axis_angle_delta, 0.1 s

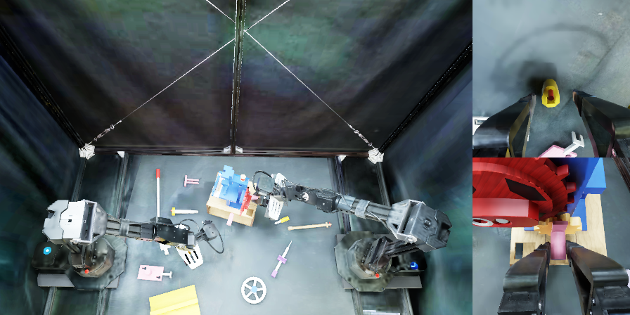R 188 -78 138, 21 70 -69, 97 -26 3, 15. L 22 154 20, 0 -3 -100, -85 -52 1, 41. Camera -214 21 1231, 45 -3 -89, 0 -100 3

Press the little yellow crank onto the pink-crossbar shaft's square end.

right position: 0.0 0.0 0.0; rotation: -0.04 -0.86 0.50 0.1; gripper: 0.0
left position: -0.1 0.7 -0.6; rotation: 0.95 0.30 0.06 1.3; gripper: 4.0
